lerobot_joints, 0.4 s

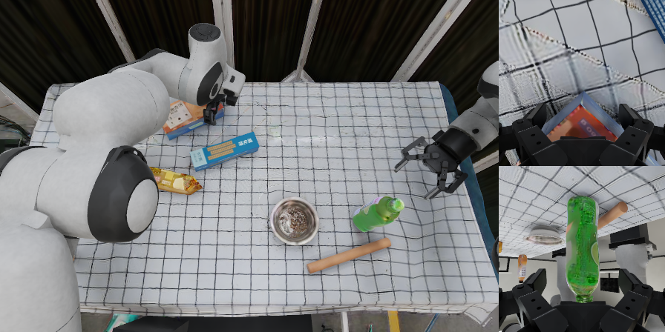R joints -38 56 21 -67 8 61 -18, 495 -379 158, -66 61 -43, -68 -73 0, 85. L joints 1 54 -11 -80 12 132 42, 720 156 19, -1 0 -100, -98 18 1, 85. Camera 223 2 852, 36 3 -93, 12 -99 1
{"right_j1.pos": -37.7, "right_j2.pos": 56.1, "right_j3.pos": 20.9, "right_j4.pos": -66.9, "right_j5.pos": 8.0, "right_j6.pos": 61.5, "right_j7.pos": -18.0, "right_grip.pos": 100, "left_j1.pos": 0.9, "left_j2.pos": 53.7, "left_j3.pos": -10.7, "left_j4.pos": -79.8, "left_j5.pos": 11.7, "left_j6.pos": 132.0, "left_j7.pos": 41.6, "left_grip.pos": 100}

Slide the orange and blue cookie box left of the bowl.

{"right_j1.pos": -37.7, "right_j2.pos": 56.1, "right_j3.pos": 20.9, "right_j4.pos": -66.9, "right_j5.pos": 8.0, "right_j6.pos": 61.5, "right_j7.pos": -18.0, "right_grip.pos": 100, "left_j1.pos": 3.8, "left_j2.pos": 53.3, "left_j3.pos": -9.3, "left_j4.pos": -79.9, "left_j5.pos": 9.9, "left_j6.pos": 132.4, "left_j7.pos": 37.9, "left_grip.pos": 100}
